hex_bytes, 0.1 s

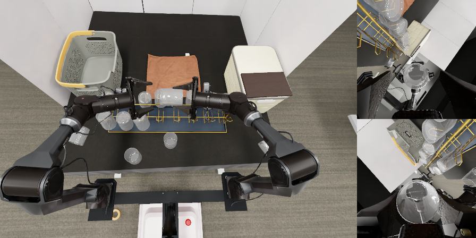R 16 538 329, -94 24 24, 2 74 -67, 67. L -90 541 330, 89 26 36, -1 -80 60, 97. Camera 850, 4 92 40, 100 -4 0

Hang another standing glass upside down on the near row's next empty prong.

8008008008008008006FE7F9805814800800800061
